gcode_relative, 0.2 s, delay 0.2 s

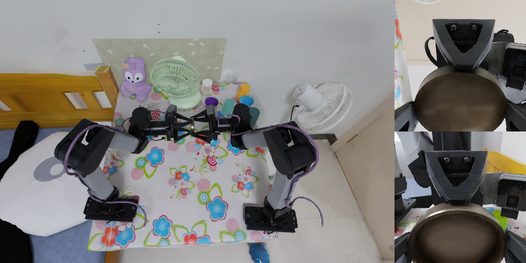R 283 8 212, -11 99 0, 99 11 -2, 71. L 281 28 210, 13 -99 -1, 1 -1 100, 71. Camera -175 -13 909, 53 1 -85, 6 -100 3

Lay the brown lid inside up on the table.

T1 G91 G1 X0.0 Y0.0 Z0.0 A0.0 B0.0 C0.0 S31.0
T2 G91 G1 X0.0 Y0.0 Z0.0 A0.0 B0.0 C0.0 S89.6
